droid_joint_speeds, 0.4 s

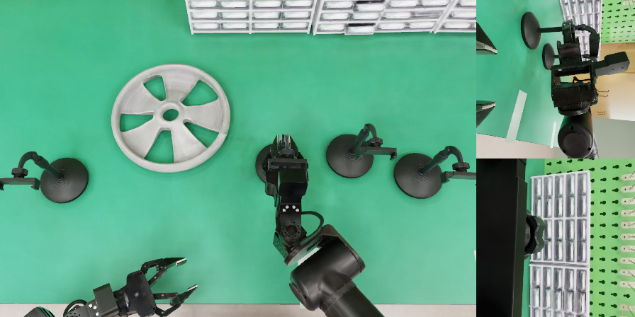R joints -30 -12 54 -65 -38 -5 -37, 652 -61 126, 98 4 -17, 4 -100 0, 16. L joints -9 60 -59 -94 41 -28 -21, 372 126 98, 45 -88 -17, -89 -46 0, 49. Camera 296 13 947, 36 3 -93, 4 -100 -1

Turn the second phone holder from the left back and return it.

[0.00, 0.00, 0.00, -0.01, 0.00, 0.00, 0.00, 0.70, 0.00, 0.00, 0.00, 0.00, 0.00, 0.00, 0.00, 0.54]
